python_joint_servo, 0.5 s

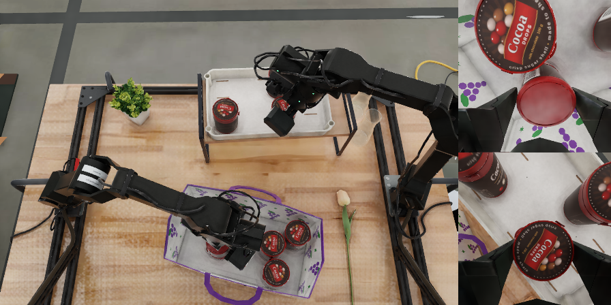R joints -25 97 90 -64 3 9, 180 -123 207, 20 28 -94, 81 -59 0, 66. L joints -16 130 105 -66 1 -68, -122 42 61, -1 0 -100, -61 -79 1, 70. Camera -301 1 1025, 41 1 -91, 1 -100 -1
right.servo_j([-0.442, 1.700, 1.575, -1.111, 0.054, 0.155])
right.gripper.move(0.066)
left.servo_j([-0.279, 2.267, 1.836, -1.153, 0.022, -1.189])
left.gripper.move(0.070)

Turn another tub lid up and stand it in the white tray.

right.servo_j([-0.438, 1.698, 1.700, -1.221, 0.049, 0.146])
right.gripper.move(0.075)
left.servo_j([-0.280, 2.236, 1.925, -1.265, 0.018, -1.188])
left.gripper.move(0.052)
